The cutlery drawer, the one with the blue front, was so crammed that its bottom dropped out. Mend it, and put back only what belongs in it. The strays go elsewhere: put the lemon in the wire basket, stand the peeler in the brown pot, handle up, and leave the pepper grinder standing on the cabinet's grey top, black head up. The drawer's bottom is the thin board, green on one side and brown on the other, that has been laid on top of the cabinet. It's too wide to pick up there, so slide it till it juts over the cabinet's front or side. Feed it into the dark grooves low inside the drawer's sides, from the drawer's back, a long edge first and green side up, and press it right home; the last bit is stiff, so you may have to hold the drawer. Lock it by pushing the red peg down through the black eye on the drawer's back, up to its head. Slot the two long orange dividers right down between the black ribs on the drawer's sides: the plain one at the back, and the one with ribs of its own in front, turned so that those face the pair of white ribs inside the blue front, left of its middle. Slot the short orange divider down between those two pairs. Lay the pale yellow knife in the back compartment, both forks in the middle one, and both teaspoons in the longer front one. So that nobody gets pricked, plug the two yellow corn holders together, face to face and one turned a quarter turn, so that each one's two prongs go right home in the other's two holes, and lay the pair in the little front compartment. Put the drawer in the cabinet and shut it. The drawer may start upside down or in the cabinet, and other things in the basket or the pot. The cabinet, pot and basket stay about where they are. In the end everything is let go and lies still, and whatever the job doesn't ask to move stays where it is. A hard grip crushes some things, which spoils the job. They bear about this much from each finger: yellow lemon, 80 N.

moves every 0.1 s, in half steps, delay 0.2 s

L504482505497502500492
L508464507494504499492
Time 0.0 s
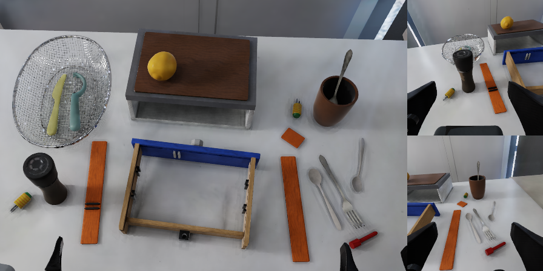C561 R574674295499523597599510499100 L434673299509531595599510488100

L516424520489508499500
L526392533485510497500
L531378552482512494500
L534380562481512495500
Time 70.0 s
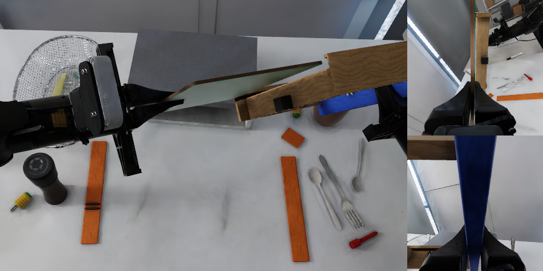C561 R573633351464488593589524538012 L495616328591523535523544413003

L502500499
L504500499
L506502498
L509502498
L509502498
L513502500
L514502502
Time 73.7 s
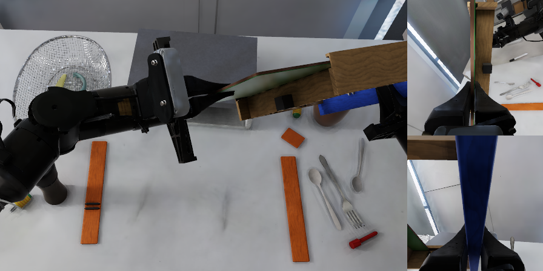C561 R573633351465488593590524537012 L513620335590524535522544413003

L560510521
L559510522
L556510522
L545506515
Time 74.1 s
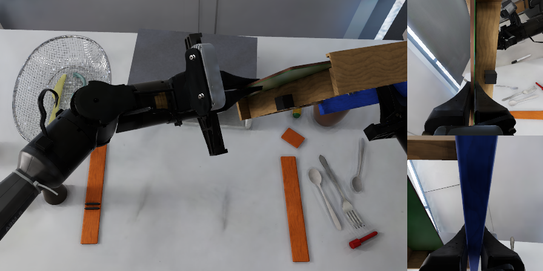C561 R573633351465488593589524537012 L524623339590524535522544413003

L534504511
L521500507
L512500503
L506498501500500500525
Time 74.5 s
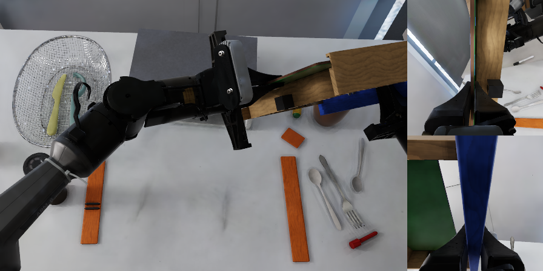C561 R573633351465488593589524537012 L531625342591524535522544413003

L502496499500500500525
L499498498500500500516
L497506500
L497506500
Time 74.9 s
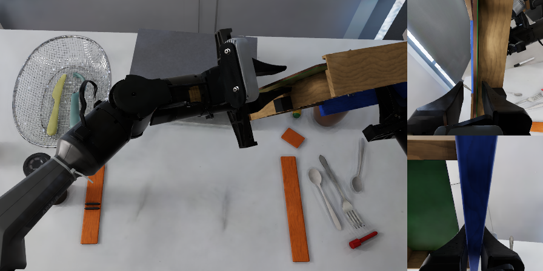C561 R573634351464489593590523537012 L533624342591523535522544413026

L497508500
L497506500
L492506499
L486506498
L472504494
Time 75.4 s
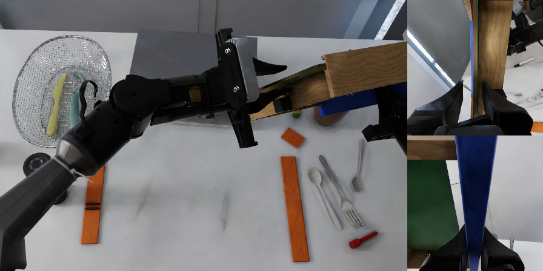C561 R573634351464489593590523538012 L533624342591523535522544413027

L463504492
L463504492
L465506492
L473508491
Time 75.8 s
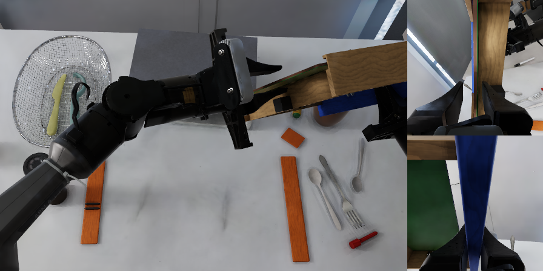C561 R573634351464489593590524538012 L530623341591522536523545414027

L474510490
L475510492
L477508493
L478508492
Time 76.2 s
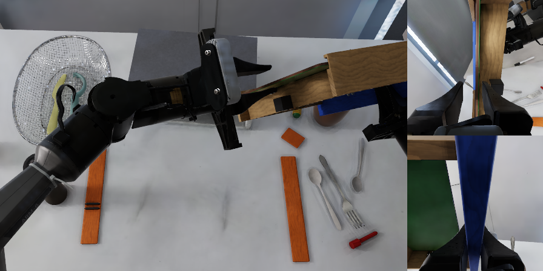C561 R573633351464488593589524538012 L527622341591522536524545414027

L478510492
L482512494471496493500
L488512494445490480500
L490512498413484468500
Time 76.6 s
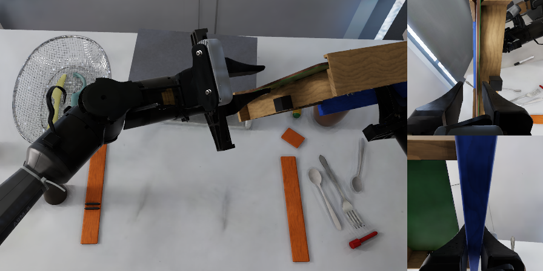C561 R573633351464488593589524538012 L524621340591522536524544413027

L492512496396480460500
L492512496385478456500
L492512496383478456500
L492512496381478454500
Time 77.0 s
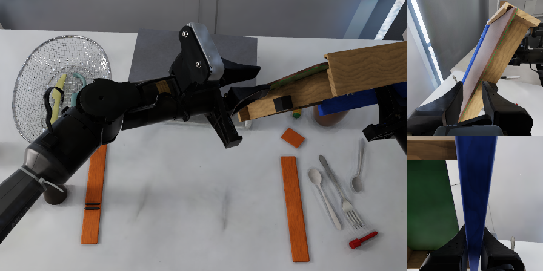C561 R573633351464488593589524538012 L524620340591521536537498407027

L492512496381478454500
L490512498393480460500
L490512498404482464500
L492512496440488479500
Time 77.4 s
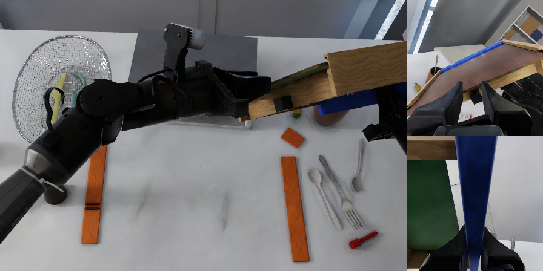C561 R573633351464488593589524538012 L524619340591520536540435436027

L492512496468494489500
L492510496489500499500
L490510498
L492510496
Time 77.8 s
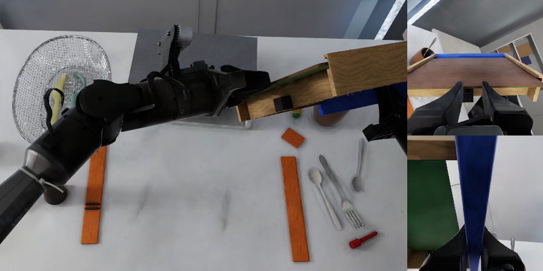C561 R573633351464488593589524538012 L524619341591520536533413463027

L493510498
L493510498
L493510498
L493510498
L493510498
L493508498
L493508498
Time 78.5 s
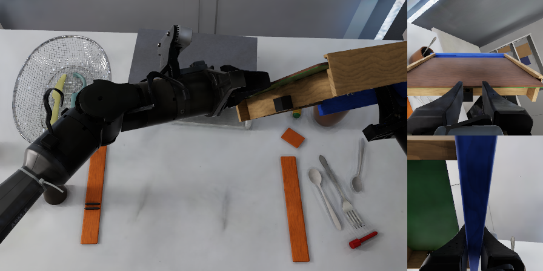C561 R573633351464488593589524538012 L524619341591520536533413464027

L496506498
L496504498
L497504500
L499504498
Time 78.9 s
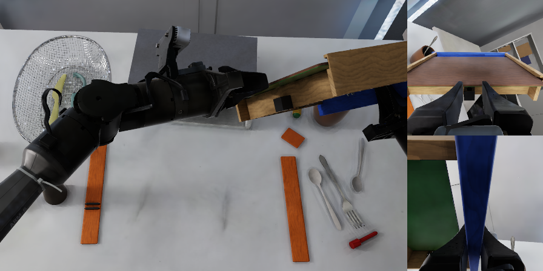C561 R573633351464488593589524538012 L523620341591521535533412465027

L499504498
L499504498
hold
L499504498
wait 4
L501502502
hold
L507506505
L511508507
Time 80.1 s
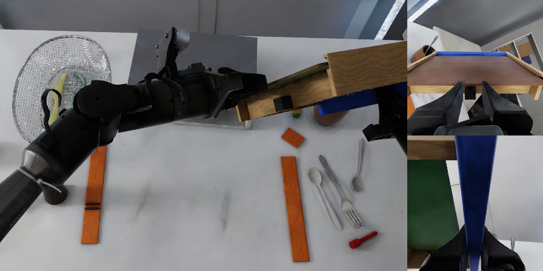C561 R573633351464488593589524538012 L523621340591521535534413465027

L515510509
L518510513
L517506512
L520500512
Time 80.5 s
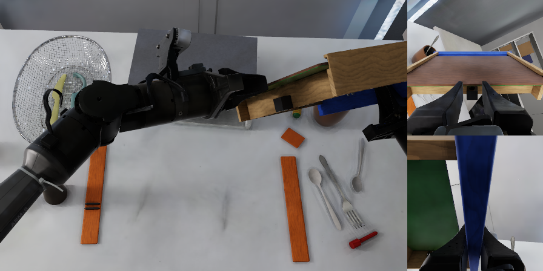C561 R573633351464488593589524538012 L524622341591522535534413464027

L520498512
L521500514
L521502514
L523502515
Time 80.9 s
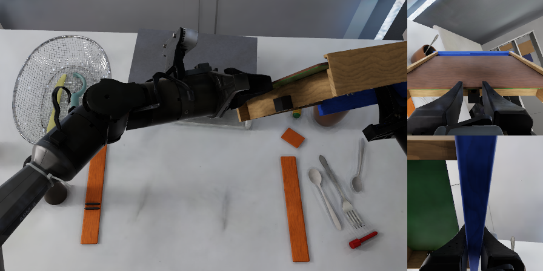C561 R573633351464488593589524538012 L526623342591522534534413464027

L520502515
L520504515
L523504515
L523504515
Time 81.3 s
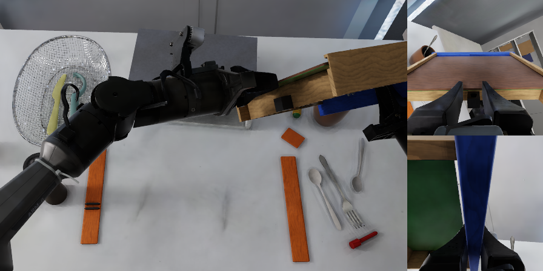C561 R573633351464488593590524538012 L528623343592522534534413463027

L523506515
R494500499 L523508515
R493500498 L523508515
R490498498 L524510514
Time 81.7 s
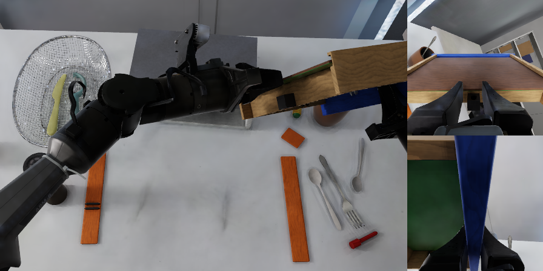C561 R574634351466489593590525536012 L530623344592521534534413464027

R488498497 L526510513
R485496497 L527512512
R481496495502494499490 L527512512
R481494495502494499490 L527512512
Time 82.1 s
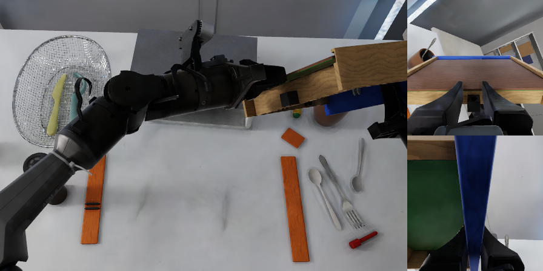C561 R576634352468489594591525534012 L531623346591521535534413464027

R478494495502492499490 L529512510
R475492494504490499490 L530512509
R474490493504490499490 L530512509
R474490493504490499490 L527512512
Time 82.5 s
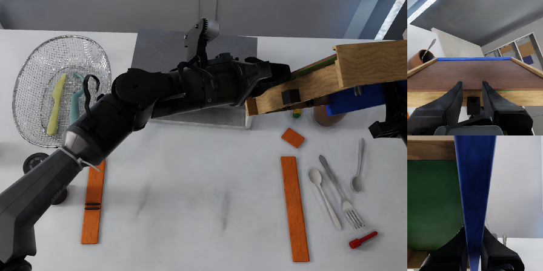C561 R577635352470490595591526532012 L533624348591521535534413464027

R474490493504490499490 L529514510
R474490493504490499490 L530516512
R474490493504490499490 L527516512
R474490493505490496490 L529518510
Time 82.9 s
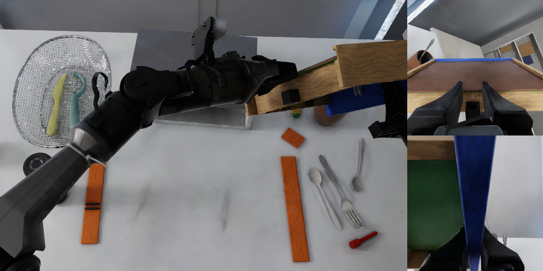C561 R577635352470491595591526532012 L536624349591521535534413463027

R474490493506490495490 L531522513
R473490491506490495490 L530524512
R485492494505494496490 L526522507
R506498501 L524514501497500500500
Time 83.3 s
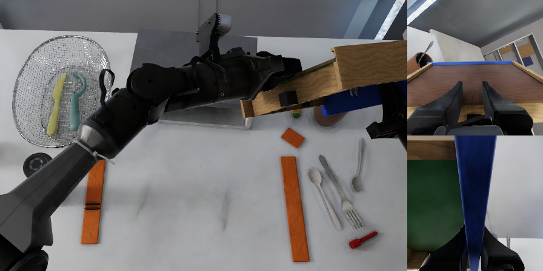C561 R574634351466489593590526536012 L538625351591520536534413464027

R511498501 L522510498
R514500502499506498490 L517508496
R515502503499506498490 L516508495
R515502503499506498490 L516508495
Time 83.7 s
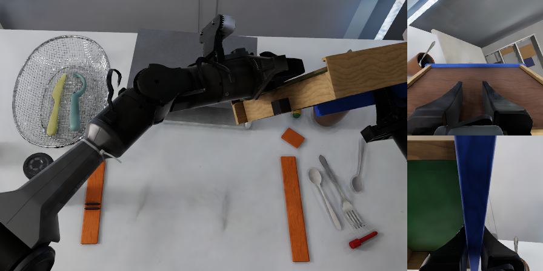C561 R571633351463488592588525539012 L539626352591521536534413464027

R515500503499506498490 L516508495
R515500503499506498490 L516508495
R515502503499506498490 L516508495
R515502503499506498490 L516508495
R515502503499506498490 L516508495
R515502503499506498490 L516508495
R515502503497506500490 L513506494
R514502504497506500490 L512506493
R512502503497506500490 L509504492
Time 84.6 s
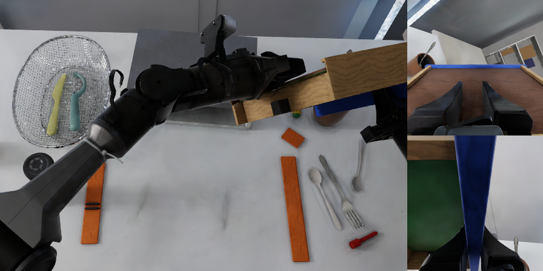C561 R571633351462488592589524540012 L539626353590521537535413465027

R511500504 L509504492
R511500504 L509504492
R510500502 L509502492
R510500502 L508502491
R510500502 L508502491
R512498503 L508502491
R512498503 L508502491
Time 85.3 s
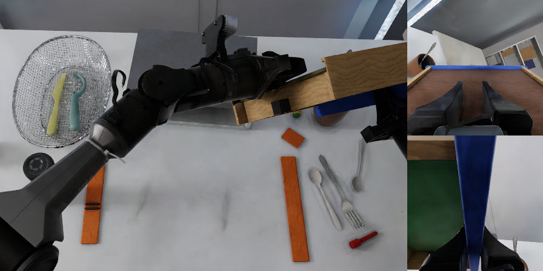C561 R572634351463488592589524539012 L540627353590521538535413465027

R510498502 L508502491
R510500502 L508502491
R510500502 L508502491
R510498502 L508502491
R510500502 L508502491
R510500502 L498500488
R510498502 L489498486
R512498503 L470494478
R512498503 L456490477
R515498503498506501490 L454486478
R517498505498508501490 L456484484503500500500
R517498505498508501490 L457484491
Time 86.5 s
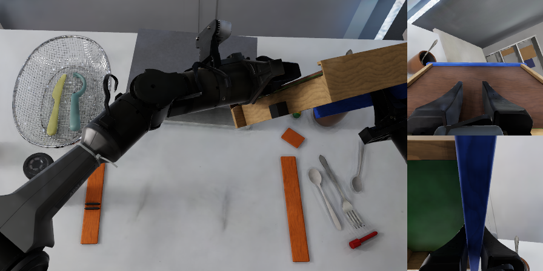C561 R571634350461488591588523540012 L537627350591521537534413466027

R517498505498508501490 L458486495
R518498503498508501490 L459486500
R517498505498508501490 L461486503
R517498505498508501490 L465486505
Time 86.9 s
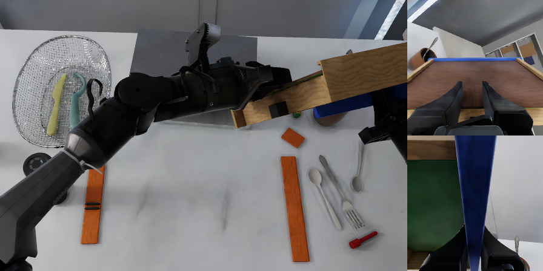C561 R571634350461488591588523540012 L533626347591522535535413465027

R517498505498508501490 L464486506
R517500505498508501490 L462486507502494499500
R517500505498506501490 L463486509502494499500
R514500504 L468486511502494499500
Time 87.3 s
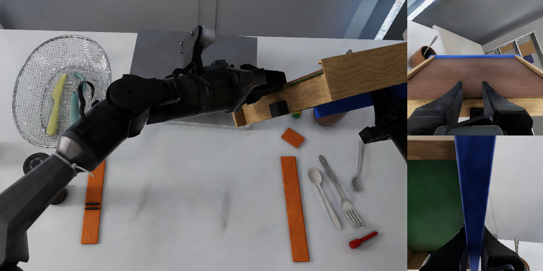C561 R571634350462488592589524540012 L531626345591522534534413465027

R512500503 L472486513502494499500
R512500503 L473488514502494499500
R512500503 L474488516502492499500
R510500502 L474490516502492499500
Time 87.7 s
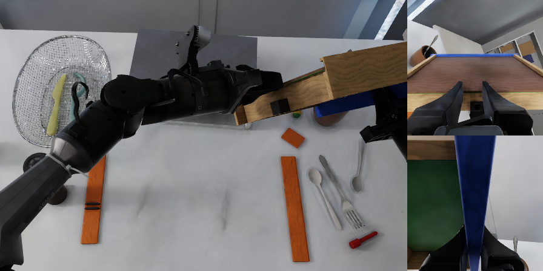C561 R571634351463488592589524539012 L530625345591522534534413465027

R510500502 L476490514502492499500
R507500502 L474488516502492499500
R507500502 L475488517502492499500
R507500502 L475488517503492497500
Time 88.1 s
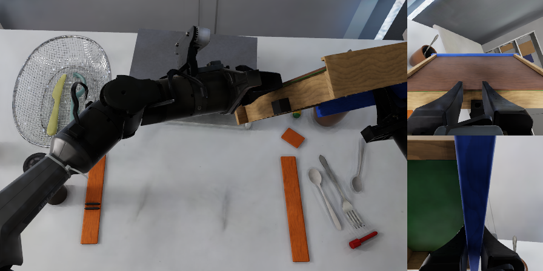C561 R572634351463488592589524539012 L530625345591522534534413465027

R507500502 L477488516503492497500
R507500502 L477488516502492499500
R507500502 L475488517502492499500
R507500502 L475486517502492499500
R504498502 L475486517502492499500
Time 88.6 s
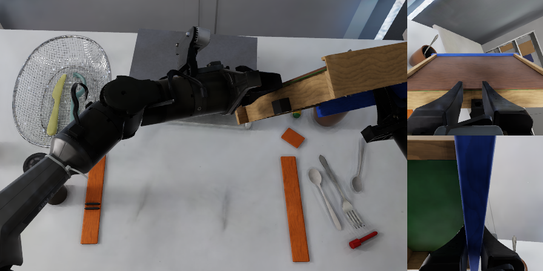C561 R572634351463488592589524538012 L530625345591522534534413465027

L475486517502492499500
L475486517502492499500
L475486517503492497500
L475486517503492497500
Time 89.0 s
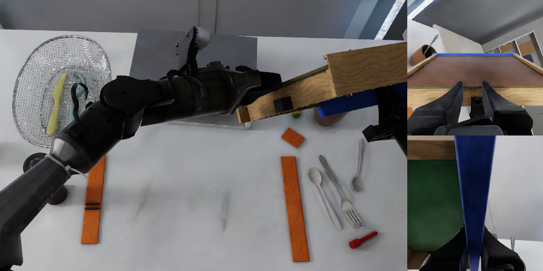C561 R573634351464489593589525538012 L530625345591522534534413465027

L475486517504492499500
L475488517502492499500
L475488517502492499500
L475488517502492499500
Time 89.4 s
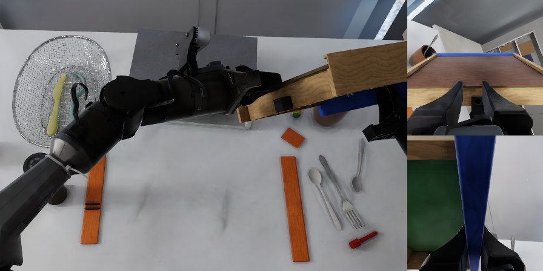C561 R573634351464489593589524538012 L530625345592522534534413465027

L475488517502492499500
L475488517502492499500
L475486517502492499500
L480490513502494499500
L486494508
L491498508
L492498506
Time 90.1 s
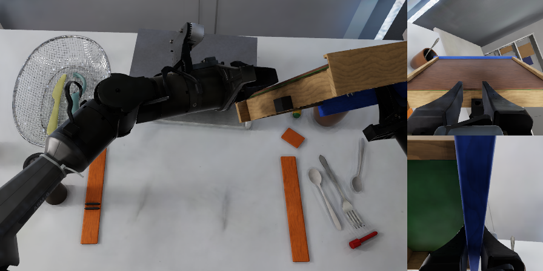C561 R573634351464489593589524538012 L528624346591521536534413465027

L492498506
L492498506
L492498506
L492498506
L494498505
L494500502
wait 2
